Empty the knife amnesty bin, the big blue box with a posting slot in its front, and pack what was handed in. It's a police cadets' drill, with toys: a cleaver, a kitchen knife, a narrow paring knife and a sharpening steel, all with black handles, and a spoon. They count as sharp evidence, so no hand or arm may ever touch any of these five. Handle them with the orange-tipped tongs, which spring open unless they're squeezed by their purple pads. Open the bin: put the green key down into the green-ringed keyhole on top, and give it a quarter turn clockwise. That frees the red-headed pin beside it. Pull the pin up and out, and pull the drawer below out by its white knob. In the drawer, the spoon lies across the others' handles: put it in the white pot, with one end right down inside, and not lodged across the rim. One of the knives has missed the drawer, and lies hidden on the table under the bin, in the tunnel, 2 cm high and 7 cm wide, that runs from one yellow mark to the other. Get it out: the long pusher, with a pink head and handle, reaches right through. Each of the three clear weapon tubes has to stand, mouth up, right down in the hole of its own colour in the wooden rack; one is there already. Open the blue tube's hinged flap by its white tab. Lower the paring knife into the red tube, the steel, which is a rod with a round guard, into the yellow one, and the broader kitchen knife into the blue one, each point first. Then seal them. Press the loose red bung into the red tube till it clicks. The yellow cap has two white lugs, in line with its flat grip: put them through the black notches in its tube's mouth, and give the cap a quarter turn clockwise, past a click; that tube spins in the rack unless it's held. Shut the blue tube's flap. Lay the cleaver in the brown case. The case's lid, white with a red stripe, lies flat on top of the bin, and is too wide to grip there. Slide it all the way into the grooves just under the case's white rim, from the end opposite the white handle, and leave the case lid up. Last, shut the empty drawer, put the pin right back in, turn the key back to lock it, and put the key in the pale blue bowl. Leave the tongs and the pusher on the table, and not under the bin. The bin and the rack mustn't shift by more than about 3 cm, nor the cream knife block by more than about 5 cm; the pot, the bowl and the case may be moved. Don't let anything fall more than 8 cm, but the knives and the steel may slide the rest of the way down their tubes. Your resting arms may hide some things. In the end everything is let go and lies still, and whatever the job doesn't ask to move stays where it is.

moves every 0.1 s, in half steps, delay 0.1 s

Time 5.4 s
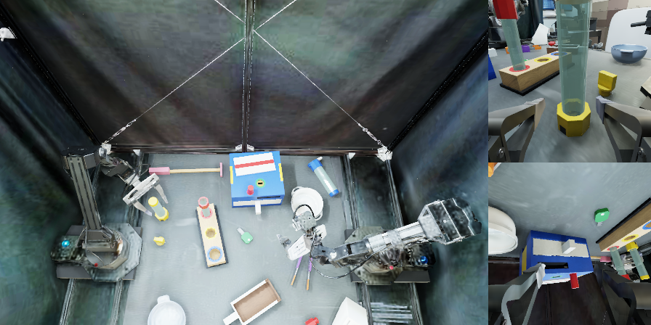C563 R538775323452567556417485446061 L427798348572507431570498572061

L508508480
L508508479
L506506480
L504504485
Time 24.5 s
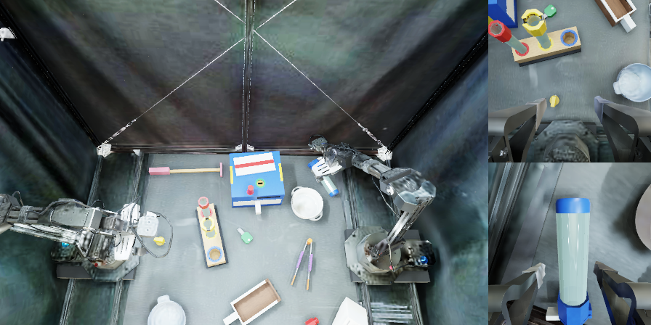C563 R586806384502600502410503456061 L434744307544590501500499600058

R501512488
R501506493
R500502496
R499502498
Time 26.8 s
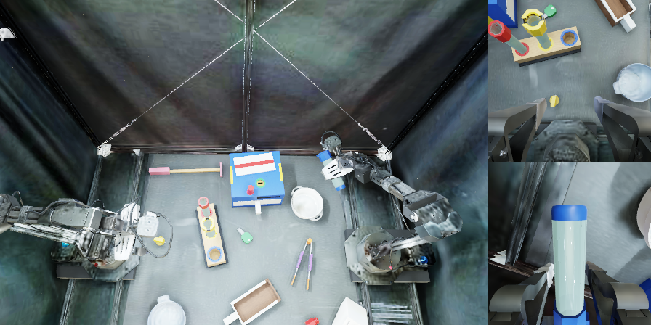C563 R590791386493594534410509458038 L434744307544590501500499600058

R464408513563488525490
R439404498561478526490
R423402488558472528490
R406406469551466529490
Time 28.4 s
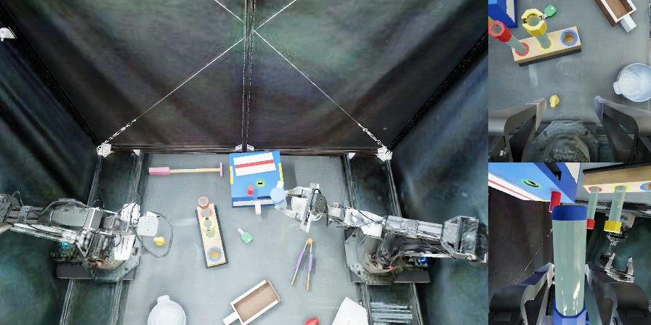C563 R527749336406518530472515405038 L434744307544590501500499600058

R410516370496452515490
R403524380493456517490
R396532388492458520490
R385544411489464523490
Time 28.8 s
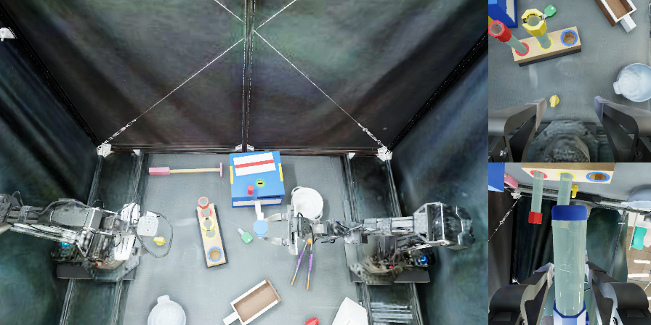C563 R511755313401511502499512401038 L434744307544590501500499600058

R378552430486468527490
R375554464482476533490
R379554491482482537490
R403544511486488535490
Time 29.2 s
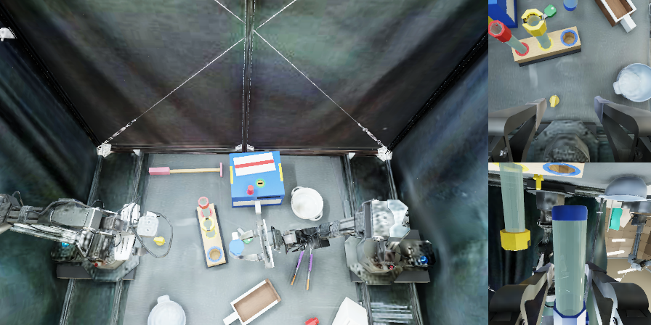C563 R494765302401499485515507401038 L434744307544590501500499600058

R429536527489494532490
R459528526492498521490
R481522520495500513490
R490504511497500508490
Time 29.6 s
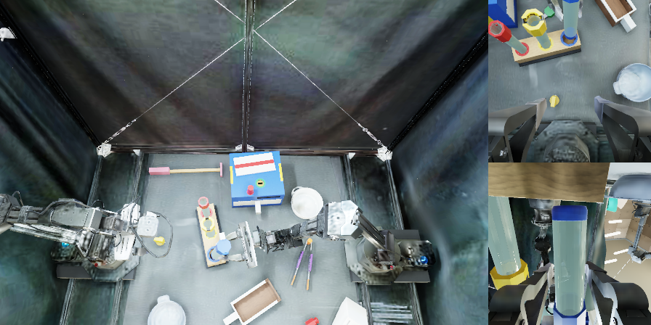C563 R480776303404482479521503402038 L434744307544590501500499600058

R495494509
R497492508
R497490508
R497492508
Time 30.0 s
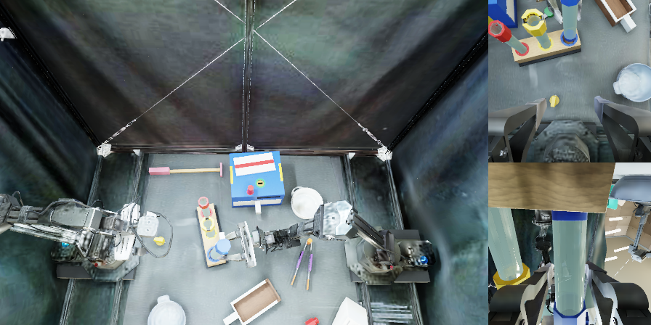C563 R480777303404480479521503402038 L434744307544590501500499600058

R496490506
R497492508
R498492505
R498494505
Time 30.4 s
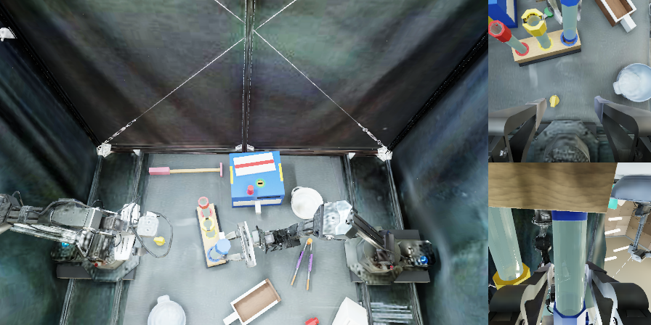C563 R480777304404480479521503402038 L434744307544590501500499600058

R499494503
R499496503
hold
hold
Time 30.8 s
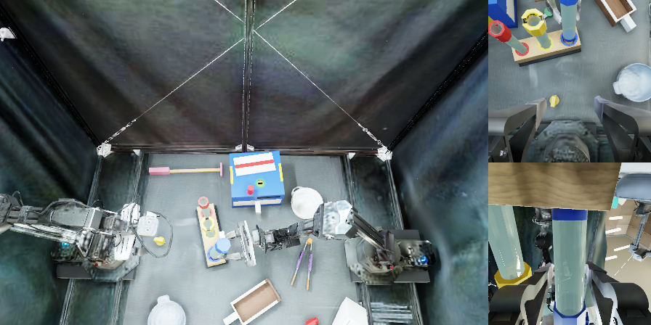C563 R479777304404479479521503402038 L434744307544590501500499600058

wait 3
R499496498
R499494498
R499492498
R499492498
R498494496
R499494498
R499492498
R498492496
R498492496
R500492496
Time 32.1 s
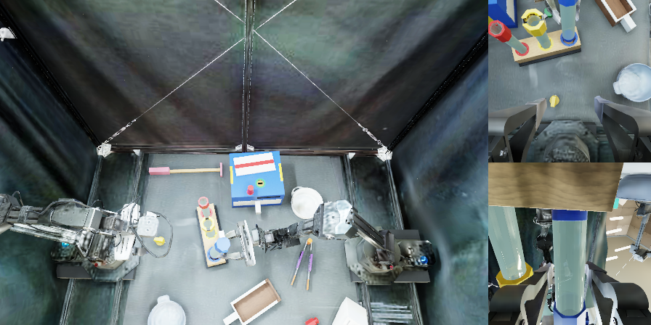C563 R479777304404480480520503402038 L434744307544590501500499600058

R499492498
R499494498
hold
hold
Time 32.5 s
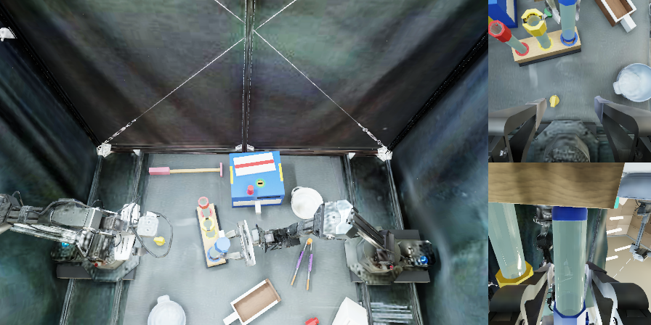C563 R479776305404479480520503402038 L434744307544590501500499600058

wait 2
R501506497501500502490
R501512497
R501516497501500497490
R501524497503500492490
R499526498502500486490
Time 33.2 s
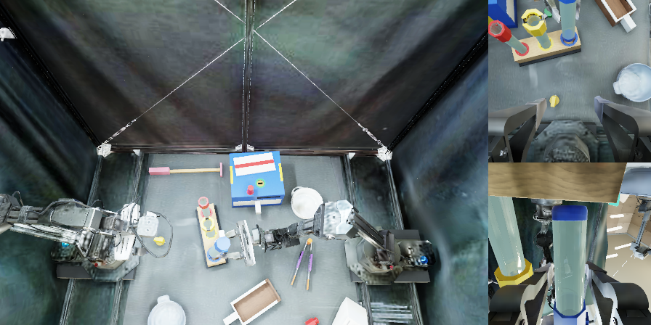C563 R479775304405478480520503402038 L434744307544590501500499600058

R496522497502500481490
R494514496501498479490
R494510496500498478490
R492510497500500478490
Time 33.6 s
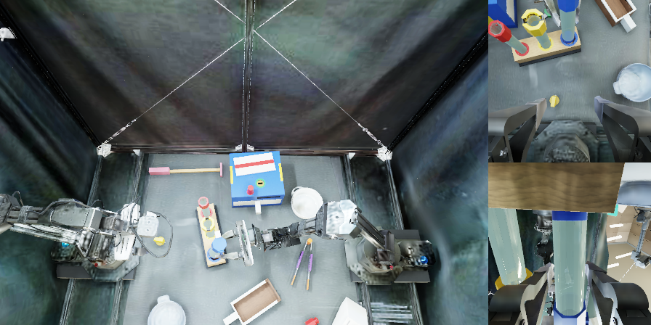C563 R478778305403486480520502402038 L434744307544590501500499600058

R492510497501500479490
R492514497500500482490
R491516500499500485490
R491516500499500489490
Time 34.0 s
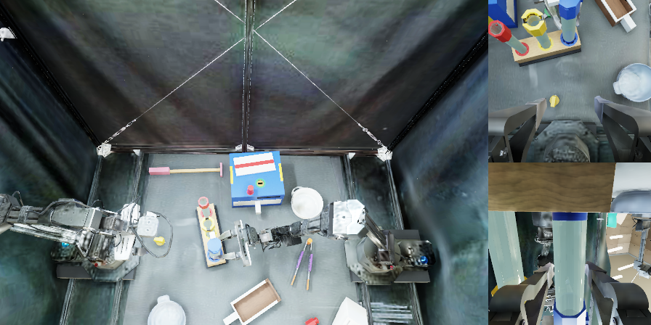C563 R476779304402499480520499402038 L434744307544590501500499600058

R496516500501500493490
R496516502
R498520501
R498524501
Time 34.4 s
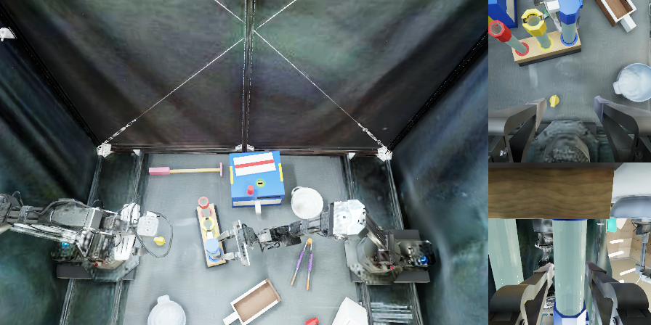C563 R475781304402503480520498402038 L434744307544590501500499600058

R498526501
R500530500
R501534502
R500538500
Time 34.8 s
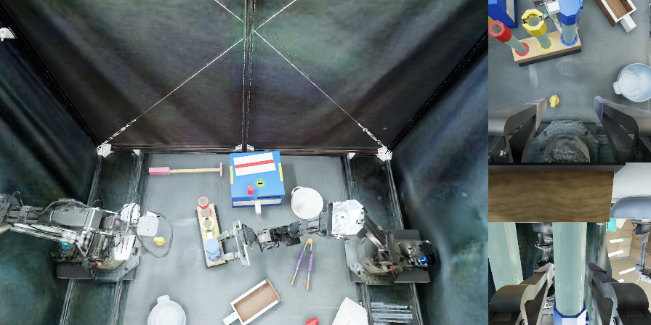C563 R475782304402502480520498402038 L434744307544590501500499600058

R501540502
R501536502
R501530502
R501526502
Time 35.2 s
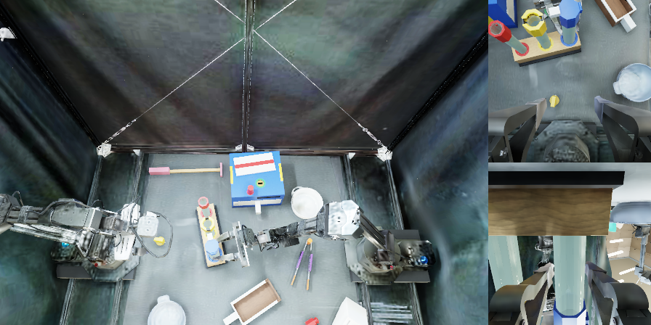C563 R475784304402502480520498402038 L434744307544590501500499600058

R501522502
R503522501
R503516501
R501510502
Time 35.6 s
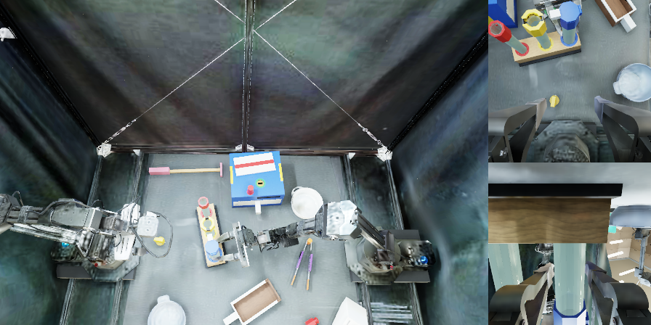C563 R475786304402503480520498402038 L434744307544590501500499600058

R500506500
R500504500
hold
hold
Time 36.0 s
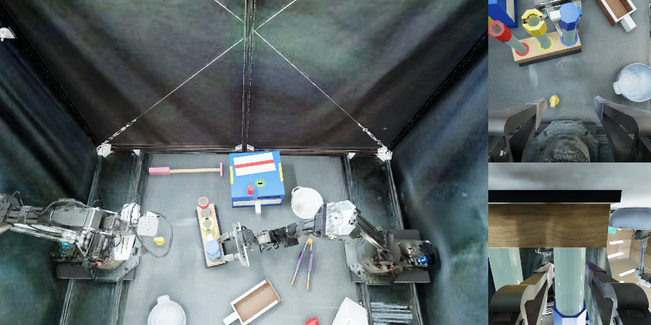C563 R475787304402503480520498402038 L434744307544590501500499600058

hold
R501502502499500498522
R500502500499500498522
R501502502500500500518
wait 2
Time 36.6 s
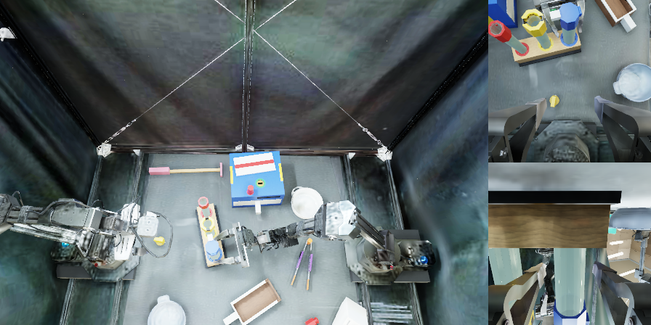C563 R475787304402504480520498402058 L434744307544590501500499600058

hold
hold
R527494505
R553490513
R579470527495502498466
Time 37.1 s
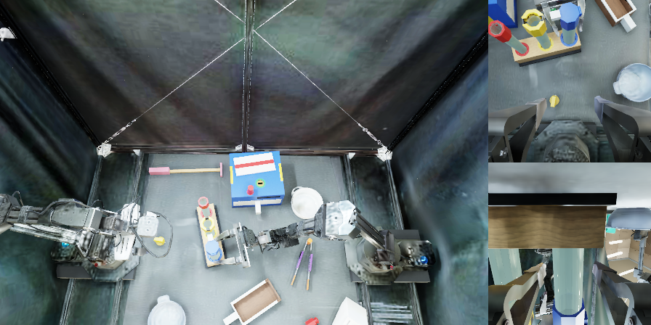C563 R477788304402504479521498402058 L434744307544590501500499600058

R591450539488502499466
R587428547469504495479
R579418553453504489500
R565420553445504486500
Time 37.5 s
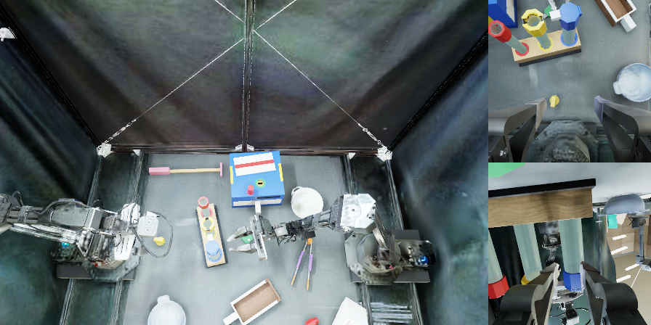C563 R491780310402504480519484403025 L434744307544590501500499600058

R556428549444504485500
R544444541443504483500
R532452534441504484500
R516466525440502482500
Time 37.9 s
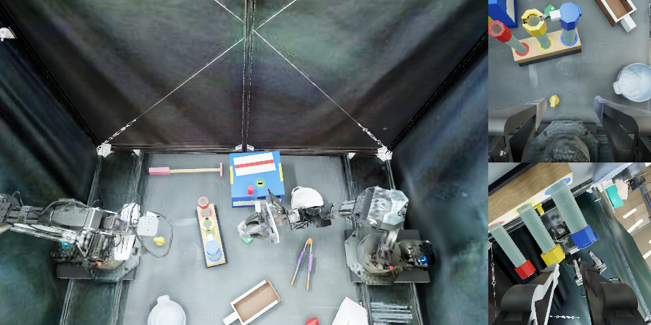C563 R498768318402505481514451414025 L434744307544590501500499600058

R507472519440502482500
R492480511441504484500
R478480506445504486500
R463488496445504486500
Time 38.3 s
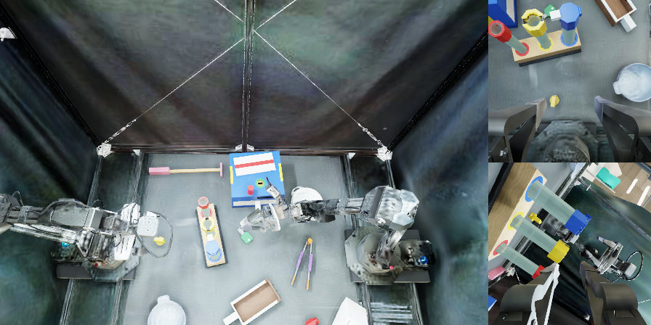C563 R499763322402509480503417445025 L434744307544590501500499600058

R451494486442502485500
R445506473447502486500
R443512469451502486500
R447514472461502488500
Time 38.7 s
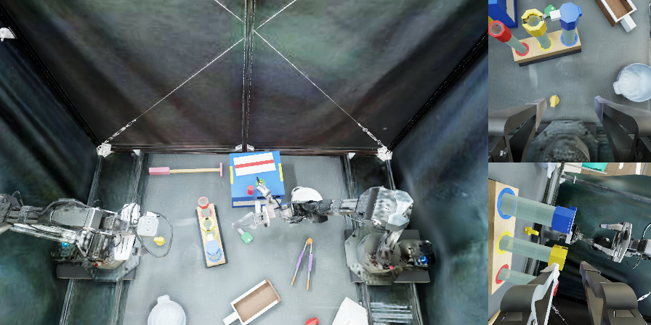C563 R491762321403510479494403478025 L434744307544590501500499600058

R452512474469500490500
R462510480478500495500
R472506482485500496500
R484504490492500497500
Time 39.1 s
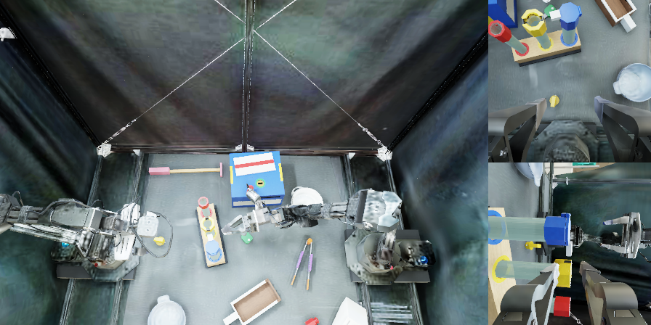C563 R484764318403511478489401498025 L434744307544590501500499600058

R490502494
R495502498
R496500495
R497500495
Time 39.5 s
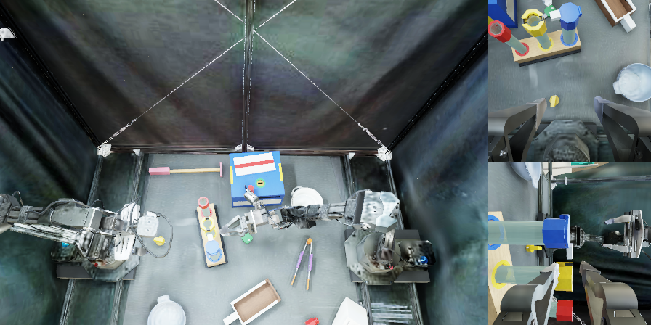C563 R483764317403511478488401501025 L434744307544590501500499600058

R497500495
R498500496
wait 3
R485502496
R472502493
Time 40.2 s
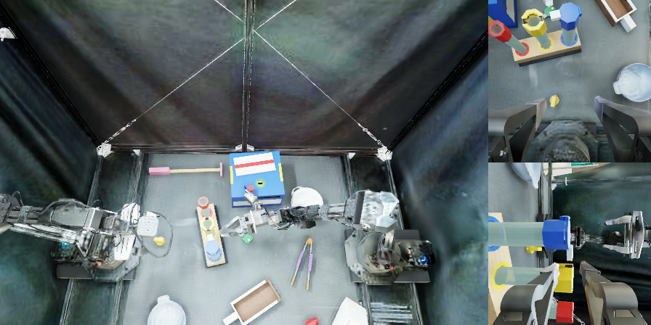C563 R482764317403512477488401500025 L434744307544590501500499600058

R463504491
R462502489
R463502493
R468502493
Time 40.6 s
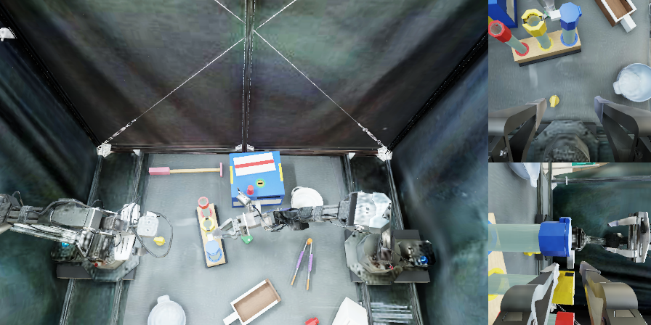C563 R477765315403512477488401500025 L434744307544590501500499600058

R480494496508500503500
R492488497516498506500
R499478494528498509500
R501472493536498510500
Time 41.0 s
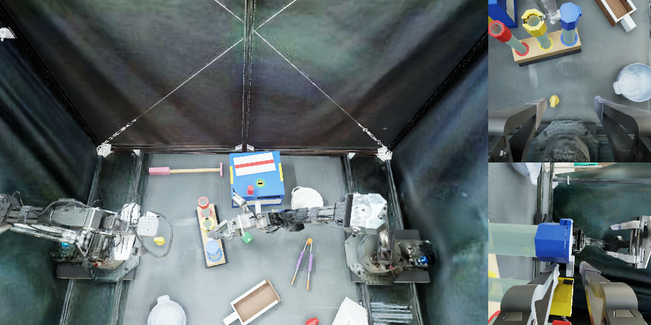C563 R473765314403512477489401493025 L434744307544590501500499600058

R503462488541496512500
R506454484542496513500
R507454486543496515500
R507456483542496513500
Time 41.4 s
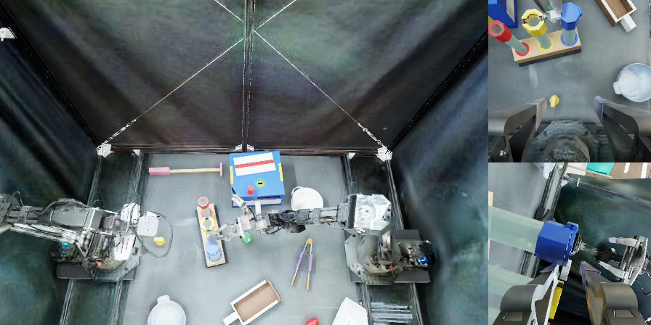C563 R473763312403513478495405468025 L434744307544590501500499600058

R509460482540496514500
R510464480539496512500
R512468479541498512500
R512470479541498512500
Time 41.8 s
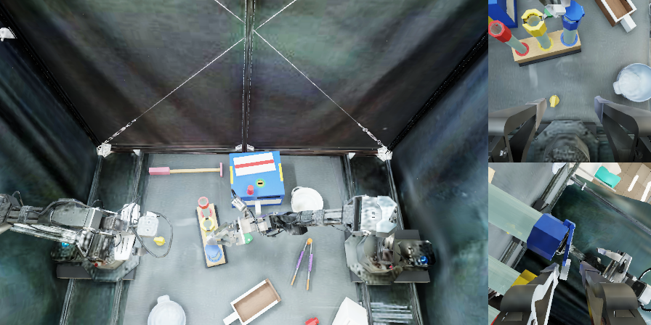C563 R473759309403512479501415447025 L434744307544590501500499600058

R513472476539496512500
R515474475539496512500
R513476476541496512500
R513478476541496512500
